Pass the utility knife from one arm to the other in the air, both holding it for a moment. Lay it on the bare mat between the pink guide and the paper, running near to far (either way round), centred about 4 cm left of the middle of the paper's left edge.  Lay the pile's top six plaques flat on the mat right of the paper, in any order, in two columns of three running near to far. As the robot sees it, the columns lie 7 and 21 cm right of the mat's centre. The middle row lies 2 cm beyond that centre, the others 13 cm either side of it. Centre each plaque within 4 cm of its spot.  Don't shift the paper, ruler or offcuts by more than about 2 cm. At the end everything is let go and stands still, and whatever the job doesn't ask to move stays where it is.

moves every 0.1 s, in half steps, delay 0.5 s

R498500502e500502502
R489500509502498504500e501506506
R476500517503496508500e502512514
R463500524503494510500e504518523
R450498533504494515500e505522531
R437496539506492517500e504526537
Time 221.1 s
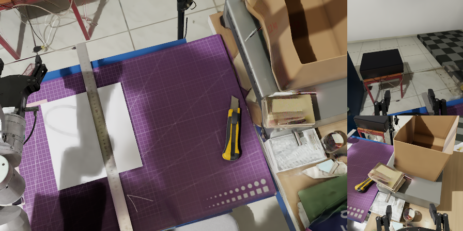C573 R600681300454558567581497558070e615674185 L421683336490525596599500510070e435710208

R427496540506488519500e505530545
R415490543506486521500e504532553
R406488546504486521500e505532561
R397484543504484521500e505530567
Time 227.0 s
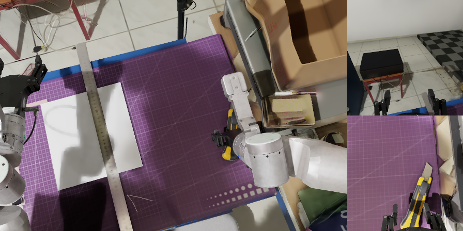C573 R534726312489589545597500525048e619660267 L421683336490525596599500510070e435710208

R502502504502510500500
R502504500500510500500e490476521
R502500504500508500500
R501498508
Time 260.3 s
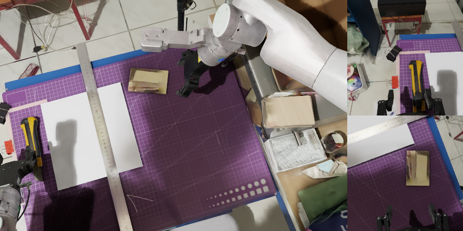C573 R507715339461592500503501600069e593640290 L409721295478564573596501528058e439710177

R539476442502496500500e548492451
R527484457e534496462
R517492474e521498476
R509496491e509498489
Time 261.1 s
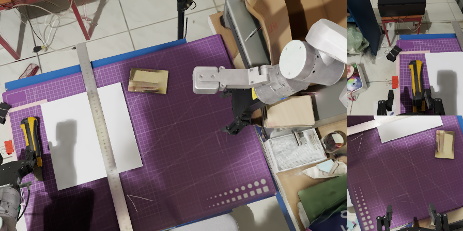C573 R529700314459591499497500600069e621633271 L409721295478564573596501528058e439710177

R514502504e507502493
R547504515500498502500e521502474
R588506526502498504500e537504452
R622512525500498502500e543506436
R623514514498500498500e539506438
R590512506498502496500e525506456
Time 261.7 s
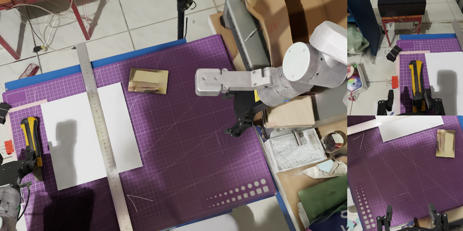C573 R530700314460591499497500600069e622633269 L409721295478564573596501528058e439710177

R540504500e510502479
R510502499
R500500500
hold
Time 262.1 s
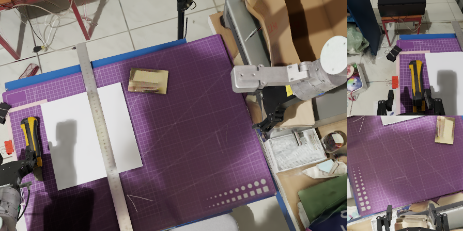C573 R548702317459591498493499600069e628634261 L409721295478564573596501528058e439710177

hold
R500508500e500502500
R500522500500498500500e500504502
R500528500e498504504
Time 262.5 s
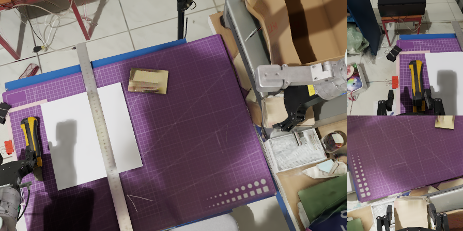C573 R556703317460592498494500600069e631634257 L409721295478564573596501528058e439710177

R500518498e498502502
R500508498
hold
hold
hold
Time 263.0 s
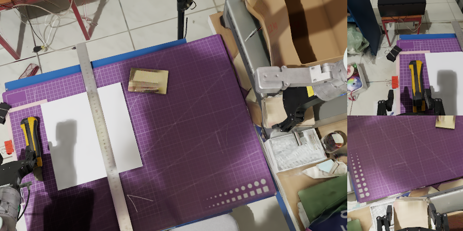C573 R556705317460591498493499600069e631635257 L409721295478564573596501528058e439710177

R498502500500500500484
R498502500500500500484
R500500498500500500488
R500500498500500500488
R500488500500500500488
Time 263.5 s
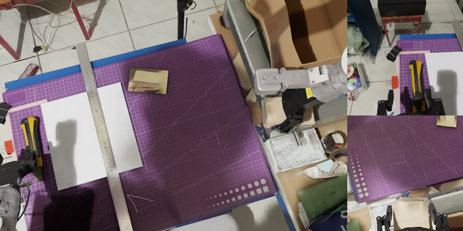C573 R556706317460591497493500600069e630635257 L409721295478564573596501528058e439710177

R500476500
R500476502
R500486504
R502494504
R502496504
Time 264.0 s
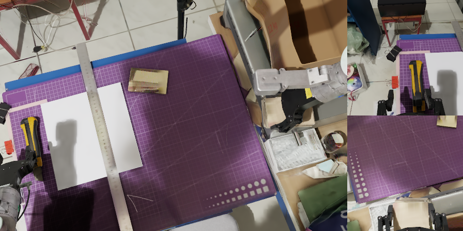C573 R556706317460592497493500600065e630635257 L409721295478564573596501528058e439710177

R502496504
R502496502
R500496502
hold
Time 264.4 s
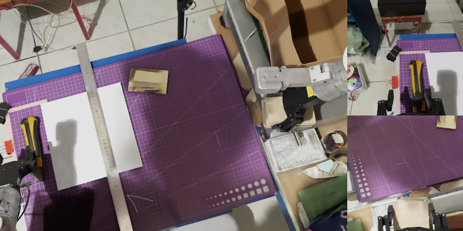C573 R556704317460592497493500600065e630634257 L409721295478564573596501528058e439710177

hold
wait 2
R482498500e495500510
R437492501500502504490e483498530
R392488494500504504490e468494551
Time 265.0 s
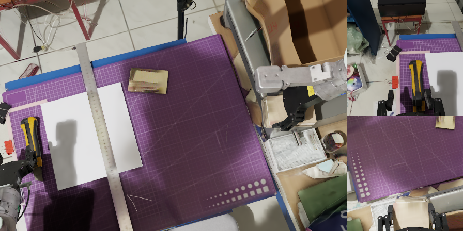C573 R556703317460591498493500600065e630634257 L409721295478564573596501528058e439710177

R377490481500502500490e459494562
R391492470500500498490e457496558
R426498474e470498539
R469502485e484500518
R492504495
hold
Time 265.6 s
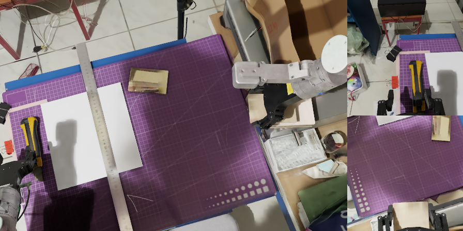C573 R542701317458591499497499600065e627634263 L409721295478564573596501528058e439710177

hold
hold
hold
hold
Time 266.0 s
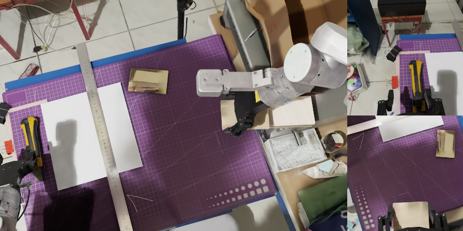C573 R530700314459591500497499600065e622633270 L409721295478564573596501528058e439710177

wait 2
R491506505e491500511
R466526518e470506533
R432554531498502500490e443516560
R400584531498504500490e415530577
R379606525498506498490e395544581
R366618507496506498490e379558573
R364620489496504498490e375566559
R376610474496504498490e383564539
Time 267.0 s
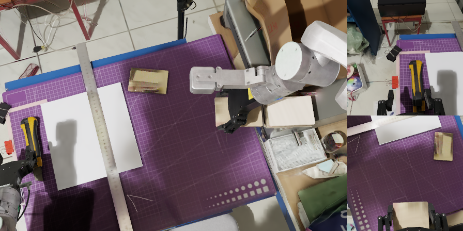C573 R525704317458591501498499600065e617635274 L409721295478564573596501528058e439710177

R401588469e405554522
R438556475498500498490e441536510
R475526487e475516503
R496508496
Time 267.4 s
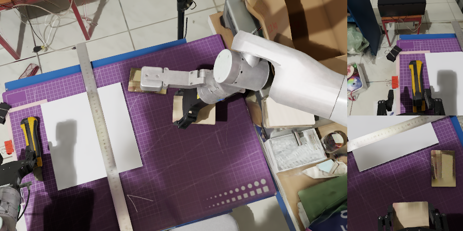C573 R501723323458591504505498600065e598643288 L409721295478564573596501528058e439710177

hold
hold
hold
R502502500500500500514
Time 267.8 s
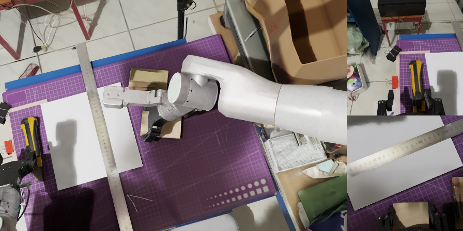C573 R484738319459591503506499600065e582652293 L409721295478564573596501528058e439710177

R502502500500500500505
hold
hold
R500488500
R500476500
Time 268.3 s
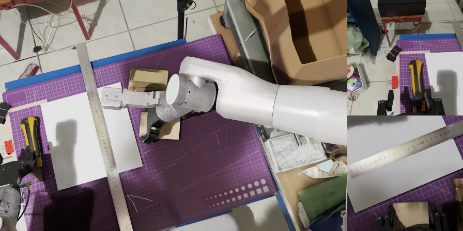C573 R483738319459591503506499600065e581652293 L409721295478564573596501528058e439710177

R498476502
R498486504
R498494502
R498496502
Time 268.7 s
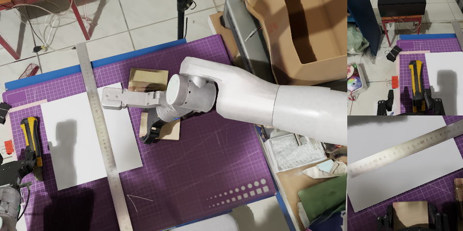C573 R484738319460591503506500600068e581652293 L409721295478564573596501528058e439710177

R498496502
R498496502
R498496502
hold
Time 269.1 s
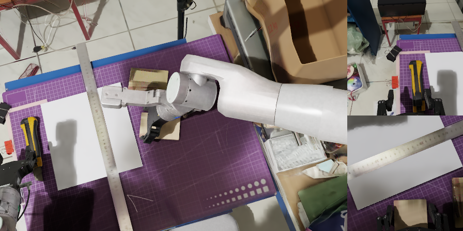C573 R484736319460591503506499600068e582651293 L409721295478564573596501528058e439710177

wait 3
R510494503e508494499
R537478512e528478497
R574458524504498496500e559458490
R609438534507496495500e583442479
R628422526504496496500e600432465
R639414515e611430446
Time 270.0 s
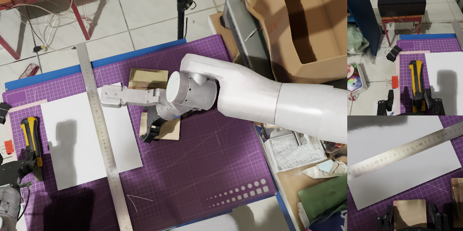C573 R484735319459591503506500600068e583650293 L409721295478564573596501528058e439710177

R637412497502498498500e612436432
R627416478502498500500e603450419
R606426465500498504500e592464415
R585440459e575480420
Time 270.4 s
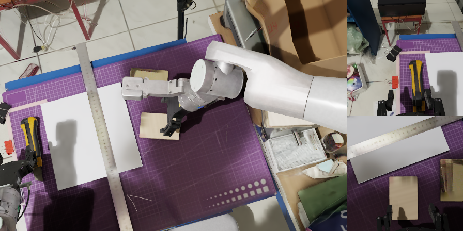C573 R499726322461592502503499600068e594642290 L409721295478564573596501528058e439710177

R562456467500500504500e555492436
R535474476e533498457
R515490492e514500481
R504498496
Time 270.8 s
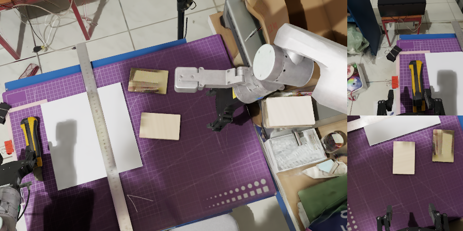C573 R525709318462592501500499600068e614631277 L409721295478564573596501528058e439710177

hold
hold
hold
hold
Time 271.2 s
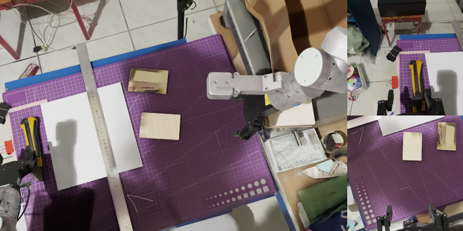C573 R535702312460591500499500600068e624629266 L409721295478564573596501528058e439710177

hold
R523504511500498502500e507502489
R575508532e524506466
R626514544500500500500e534512447
R615514531500500498500e529512453
R559508514e515506475
R513500506
hold
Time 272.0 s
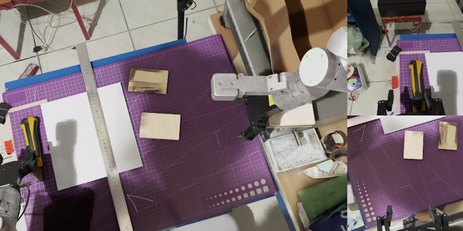C573 R539702313459591499497500600069e626629264 L409721295478564573596501528058e439710177

hold
hold
R500508500e500502500
R500524498e500504502
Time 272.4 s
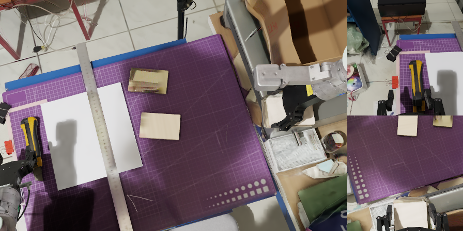C573 R556704318460592499496500600069e630631257 L409721295478564573596501528058e439710177

R500528498e500504502
R500518496e500502502
R498506498
hold
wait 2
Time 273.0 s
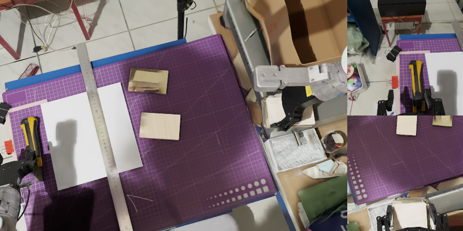C573 R556706318460592499496499600069e630631257 L409721295478564573596501528058e439710177

R498502500500500502484
R500502500500500500484
R502502500500500500488
R502500500500500500489
R502488500500500500489
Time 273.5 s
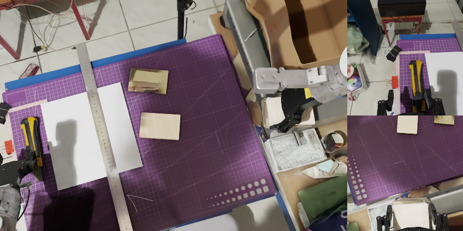C573 R556708318460592499496500600069e630631257 L409721295478564573596501528058e439710177

R502476500
R498476502
R498486504
R498494502
R498496502
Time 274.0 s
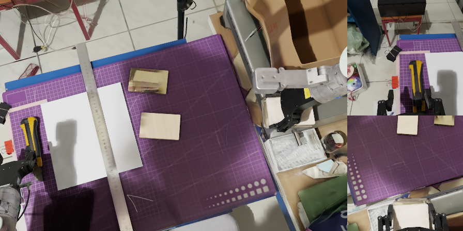C573 R556708318460591498496500600065e630631257 L409721295478564573596501528058e439710177

R498496502
R498496502
R500496502
hold
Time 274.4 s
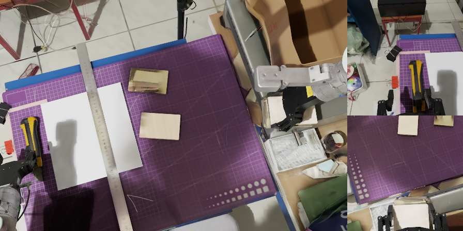C573 R556705318460592498496500600065e630631257 L409721295478564573596501528058e439710177

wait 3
R480496498e497498506
R437490487502502504490e488494519
R395488466502504504490e480490534
R387490445498502500490e473488541
R404496437498498496490e471490541
R441502451499496494490e479494530
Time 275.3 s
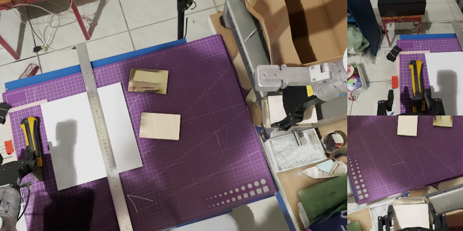C573 R555705318459591499496499600065e630631258 L409721295478564573596501528058e439710177

R475504475e488498515
R493504493
R498504498
hold
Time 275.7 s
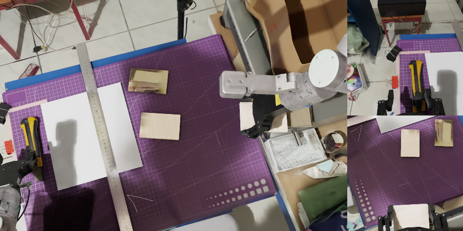C573 R537702312458591501501499600065e627629263 L409721295478564573596501528058e439710177

hold
R496506500e498502504
R486516500e491504513
R470530503502502498490e481508526
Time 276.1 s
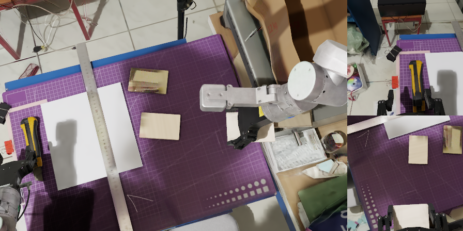C573 R532702307460591500499499600065e624629266 L409721295478564573596501528058e439710177

R456546499e470516539
R441560489500500498490e461526548
R432572480500502498490e452536553
R423580467e446548552
R420582457496500500490e440560550
R417580447496502500490e439570544
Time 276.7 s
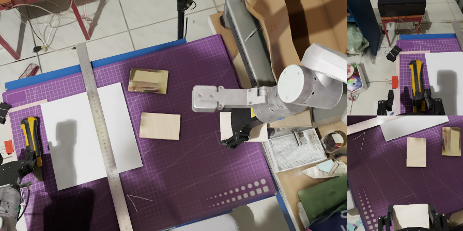C573 R527706308460592503501497600065e621630270 L409721295478564573596501528058e439710177

R420576437494502499490e438574533
R425568429494500501490e441576524
R435558431494502501490e448572514
R445546436492502501490e457562507
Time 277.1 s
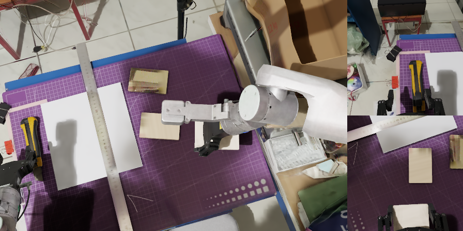C573 R513719306460592506503495600065e612638279 L409721295478564573596501528058e439710177

R457534449494500501490e466548502
R475520467e480530500
R492510483e492514499
R496504496
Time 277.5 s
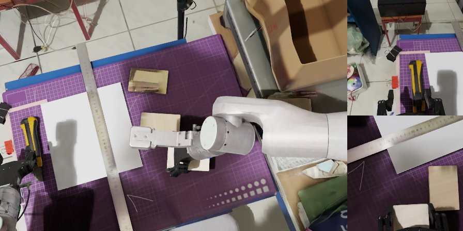C573 R498732296460592506506496600065e601651286 L409721295478564573596501528058e439710177

hold
hold
hold
hold
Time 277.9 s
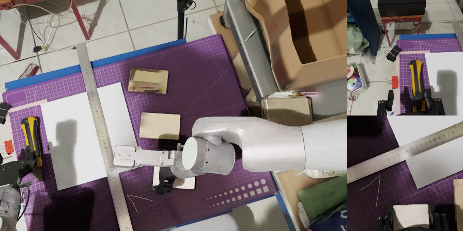C573 R491738288460591503507499600065e595659286 L409721295478564573596501528058e439710177

R500500500500500500514
R500500500500500500505
hold
Re497478508
R502488500e497470512
